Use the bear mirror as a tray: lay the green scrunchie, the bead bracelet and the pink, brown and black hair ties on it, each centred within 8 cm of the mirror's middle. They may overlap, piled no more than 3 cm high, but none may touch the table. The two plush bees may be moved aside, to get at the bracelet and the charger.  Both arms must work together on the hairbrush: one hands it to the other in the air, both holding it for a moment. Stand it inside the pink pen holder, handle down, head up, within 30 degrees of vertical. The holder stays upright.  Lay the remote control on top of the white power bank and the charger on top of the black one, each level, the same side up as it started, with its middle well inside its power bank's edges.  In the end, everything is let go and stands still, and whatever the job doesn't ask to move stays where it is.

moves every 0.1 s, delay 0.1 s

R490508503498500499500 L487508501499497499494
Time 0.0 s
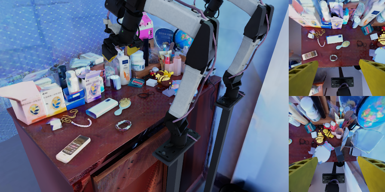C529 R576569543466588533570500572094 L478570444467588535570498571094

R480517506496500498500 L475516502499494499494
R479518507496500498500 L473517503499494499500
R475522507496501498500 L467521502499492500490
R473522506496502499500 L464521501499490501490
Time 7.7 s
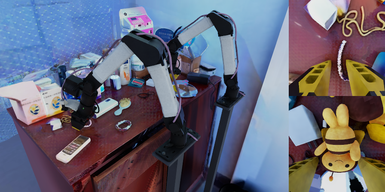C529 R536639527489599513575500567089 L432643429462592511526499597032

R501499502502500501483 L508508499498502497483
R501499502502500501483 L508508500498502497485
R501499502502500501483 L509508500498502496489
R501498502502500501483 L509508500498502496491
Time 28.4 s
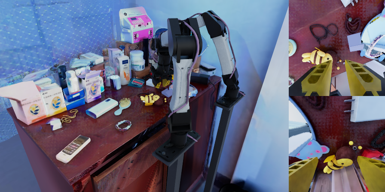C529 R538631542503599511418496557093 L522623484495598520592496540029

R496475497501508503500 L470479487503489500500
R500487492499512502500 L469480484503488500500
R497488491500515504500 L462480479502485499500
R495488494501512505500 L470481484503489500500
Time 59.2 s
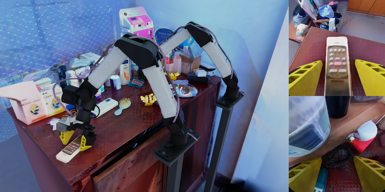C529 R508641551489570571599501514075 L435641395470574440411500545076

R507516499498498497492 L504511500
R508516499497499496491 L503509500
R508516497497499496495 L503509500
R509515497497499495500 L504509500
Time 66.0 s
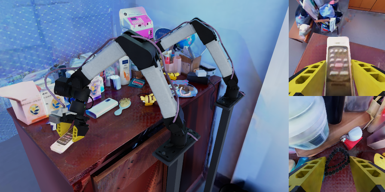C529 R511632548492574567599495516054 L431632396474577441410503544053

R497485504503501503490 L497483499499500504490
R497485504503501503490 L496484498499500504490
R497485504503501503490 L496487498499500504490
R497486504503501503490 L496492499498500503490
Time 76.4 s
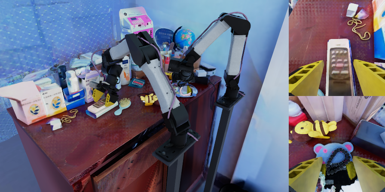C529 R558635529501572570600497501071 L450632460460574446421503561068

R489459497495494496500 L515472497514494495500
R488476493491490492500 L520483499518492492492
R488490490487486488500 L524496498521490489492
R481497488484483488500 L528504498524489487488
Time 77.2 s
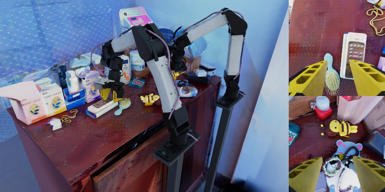C529 R543625523497586551596488527071 L463628457482591464413502550050

R473503486482478494500 L524496519532488489494
R473502485482477495500 L521495520530490490493
R472501485482476496500 L519493520528491491500
R472501485483476497500 L513492520524493494500
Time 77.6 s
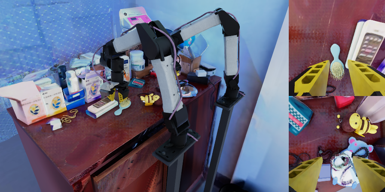C529 R534626519494594534587488548071 L471629458495599484409503541040

R475500486484478498500 L508492518520495496500
R481499489488482499500 L503492515516496498500
R485498491490485500500 L500495510511497499500
R487498493491487501500 L497498507507497501500
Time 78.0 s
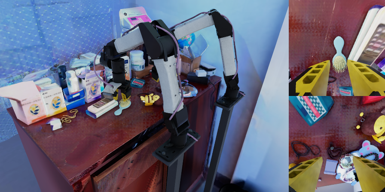C529 R527627515492598518576494565071 L474629460501600495408503538039

R487498495492489502500 L496499505505497501500
R490497498494492502500 L496499504505498501500
R491497499495493502500 L496498504505498501500
R490496499496494502500 L496498504505498501500
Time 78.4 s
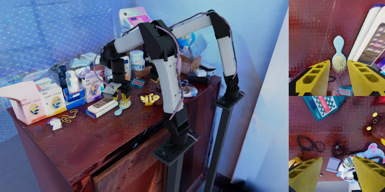C529 R524628512491599510569499572071 L474629460501600496407503538039

R493498502498495501500 L496498504504498501500
R498500505500497500500 L496498504504498501500
R501501507 L496498504504498501500
R500500507 L496498504504498501500
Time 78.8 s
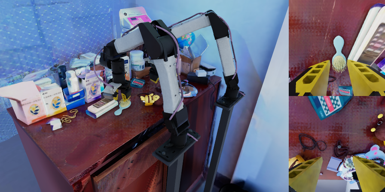C529 R524628512492599507566500575071 L474629460501600496407503538039

R500500507 L496498504504498501500
R499500506 L496498504504498501500
R499500505 L498498504504499500500
R499500505 L500498503503499500500
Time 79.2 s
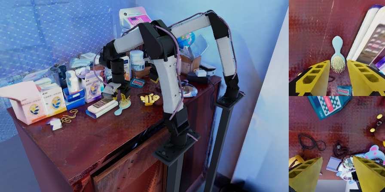C529 R524628512492599507566500575071 L473629461500600497407502537039

R499500505 L501498503
R499500505 L501498503
R499500505 L501498502
R499500505 L501498502
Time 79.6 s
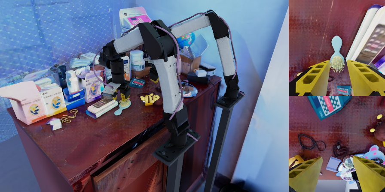C529 R524628512492599507566500575071 L473629461500600498407501536039

R499500504 L501498502
R499500502 L501498502
L501498502
L501498502
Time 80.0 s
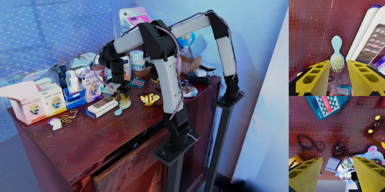C529 R524628513492599508566500575071 L473629461500600498407501536039

L501498502
L501498501
hold
hold
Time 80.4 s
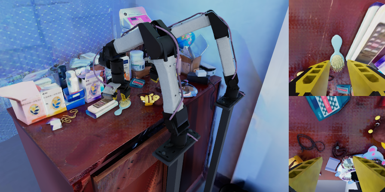C529 R524628513492599508566500575071 L473629461501600499407501536039

hold
hold
hold
hold
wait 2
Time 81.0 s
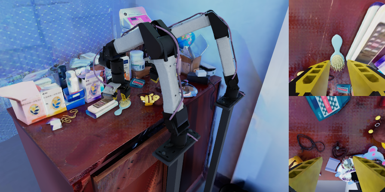C529 R524628513492599508566500575071 L473629461501600499407501536039

hold
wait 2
R501507500499497498500 L501512498500501500500
R502515499498493495500 L502524496
R504525498496489493500 L502530495500502500500
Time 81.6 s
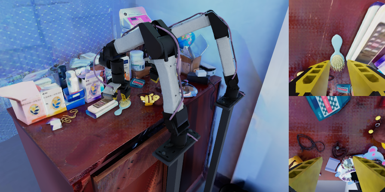C529 R524628513492599508565499576071 L474631461501600499407501536039

R506532498494486491500 L499529496
R506530497494487492500 L496524500502502502500
R505525496494488494500 L495521502502502501500
R503520495494491496500 L496518503
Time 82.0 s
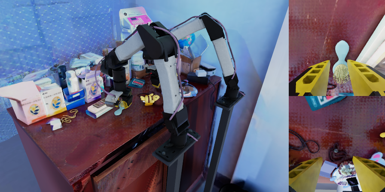C529 R526636513499600504556497583071 L475638458501600499407501536039

R503518494495494498500 L496518502
R503518494495497499500 L499516501
R504517494496498499500 L500514499
R501514495496499500500 L500512499498502499500
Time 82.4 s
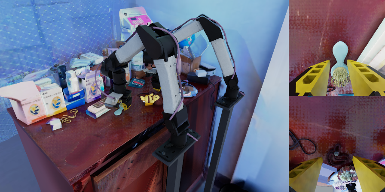C529 R527641512501600501551499586071 L474640459499600502407499536039

R500512496497499500500 L501513499498502498500
R501512496497500500500 L501515498497502498500
R502513496497500499500 L502515498497502498500
R503513498498500499500 L503517497497502498494
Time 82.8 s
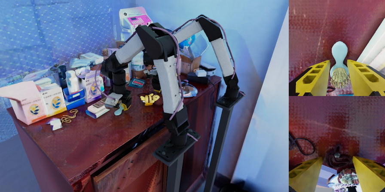C529 R527643512501600500550500586071 L474641459499600502407498536039

R504513500500500498500 L503518496497502498494
R504513500 L502516497498502498500
R504513500 L501513498498502498500
R504513500 L501512498498502498500
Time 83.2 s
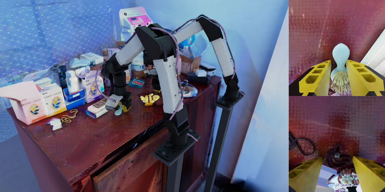C529 R527643512500600500551500586071 L475643459499600502407499536033

R504513500 L501512498498502498500
R504513500 L501512498498501498500
R504513500 L501512498498501498500
R504513500 L501512498498501498500
R504513500 L501512498498501498500
R504513499 L501512498498501498500
R504513499 L501512498498501498500
R504513500 L502512498497501498500
R504513500 L502511497497501498500
R504513500 L502511497497501498500
R504513500 L502512497497501498500
R504513499 L502512498497501498500
R504513499 L502511497497501498500
R504513500 L502511497497501498500
R505516499 L502512497497501498500
R505519499 L502512498497501498500
R505519499 L502512497497501498500
R505519499499500497500 L502511497497501498500
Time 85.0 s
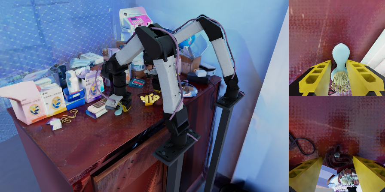C529 R527643512499600500551500586071 L475643459499600502407499537033

R505519499499500497500 L502512497497501498500
R505519499499500497500 L502512497497501498500
R505519499499500497492 L502512497497501498492
R505519499499500497492 L502512497497501498492
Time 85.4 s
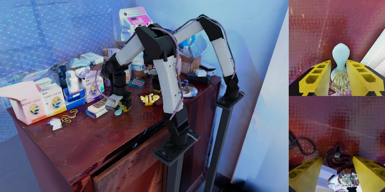C529 R527643512499600500551500586070 L475643459500600502407499537032

R505519499499500497483 L500511498497501499483
R505518498498500496483 L499511499498501500484
R506518498498500496483 L498511499498501500485
R506518498498500496483 L498511499498501500492
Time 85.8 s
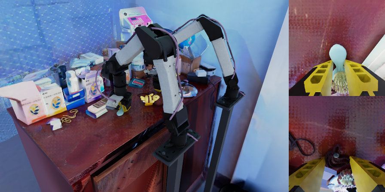C529 R527643512499600501551500586056 L476643459501600502407501537024

R506518498498500496492 L498511499498501500492
R506518498498500496492 L498511499498501500492
R501505499498500496492 L495497501
R496492500498500496490 L492483504499501501490
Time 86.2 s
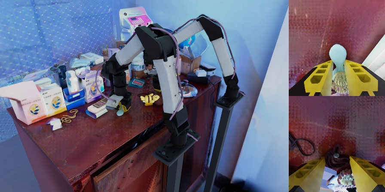C529 R527643512499600501551500586056 L476643459501600502407501537024

R491476502499500497490 L490467506500501502490
R488460503 L490451506501501503490
R492457501 L495450502
R499463500499500497490 L499452498500501502490
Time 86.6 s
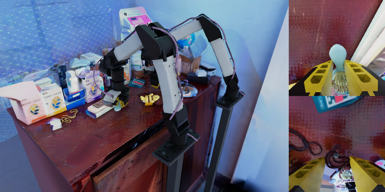C529 R522635514497600501551501586056 L473637462500600503407498537024

R508480497498500495490 L503467494
R512491497498500494490 L505482493497501499490
R511497497498500495490 L505493492496501498490
R507498498498500497490 L503496494496501499490
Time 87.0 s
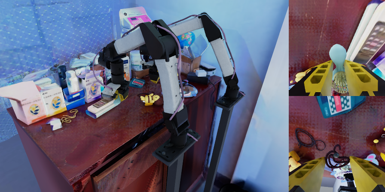C529 R522630514499600500551500586056 L473630461500600503407498537024

R505498498 L502498495497501499490
R505498498 L501498496
R505498498 L501497496
R505498498 L501497496
R505498498 L501497496
R505498498 L501498496
R504498499 L501497496
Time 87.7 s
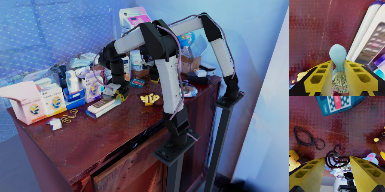C529 R523630514500600500551500586056 L473630461500600502407500537024

R503498499 L500497497
R502498499 L500497497
R501498499 L499497498
R500498499 L499497498
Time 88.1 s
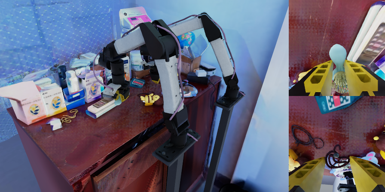C529 R524630513502600500551499586056 L474630460501600501407501538024

R500497499 L499497498
R500497499 L499497498
R500497499 L499497498
R500498499 L499497498
R499498499 L498497499
R499497499 L498498500
R499497499 L498498501
R499498499
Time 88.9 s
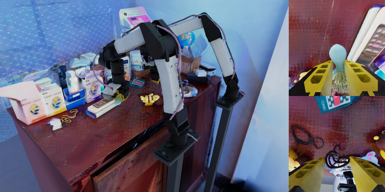C529 R524630513502600500551499586056 L474629460501600500407501538024

R499498499
R499497499
R499498499
R503492500500505500490 L503493506503502498490
R508486501500510500490 L508488510507505495490
R515481502500517501490 L516481517512509491490
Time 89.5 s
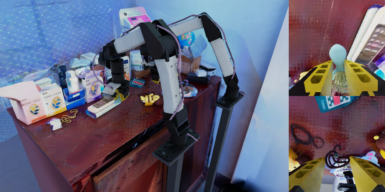C529 R524630513503600499551499586056 L474628460501600501408501539024

R521475503500523502490 L523477523516512488490
R526477504500526502490 L529475528518513487490
R528481505500528501490 L532474531520514486490
R530488504500528500490 L536475534521515486490
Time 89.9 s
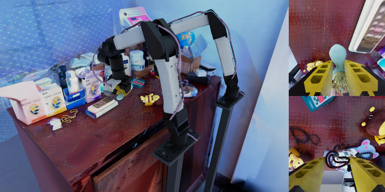C529 R531624515502600500567499574056 L477624465511599511412504547024

R532493504500528500490 L538474536522515486490
R532494503500528500490 L540473537523515486490
R530494504500529501490 L539471536524515485490
R528495504501529502490 L538468534524515486490
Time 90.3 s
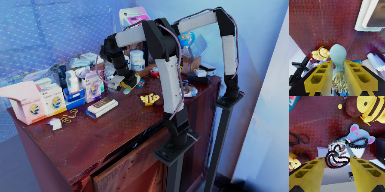C529 R542622516504600499584497554056 L486619474526594524420506560024

R528497503501529502490 L538467533524514486490
R528500502501528503490 L536469529522513487490
R527502502502528503490 L533471526520511488490
R528510502502528503490 L526474520516508490490
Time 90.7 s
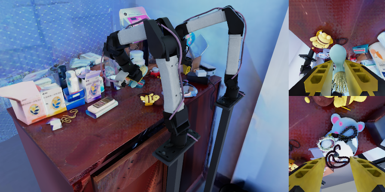C529 R554622516504600498595497530056 L495613482540584536429503570024

R528516502502527503490 L521478516514506492490
R518514503502520503490 L516482511511504494490
R510517505502513504490 L512489506507503495490
R502519506503508505490 L510493503504502497490
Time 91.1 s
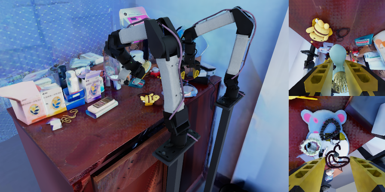C529 R565626515505600497600495507056 L498610485546579541433501574024

R503522506502505504490 L509495501502502498490
R500516505502503504490 L509496502502501498490
R496512506503502504490 L509496502502501498490
R495511505503501504490 L508496502503501498490
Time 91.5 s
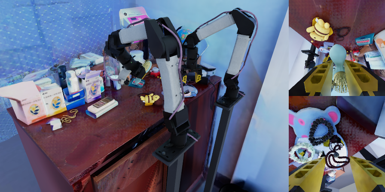C529 R569633515504600497600496503056 L499610485547579541433501575024

R496511504502501504490 L508496502503501498490
R496510504502501503490 L508495502503501498490
R495506504502501503490 L508496502503501498490
R495506504502501503490 L508496502503501498490
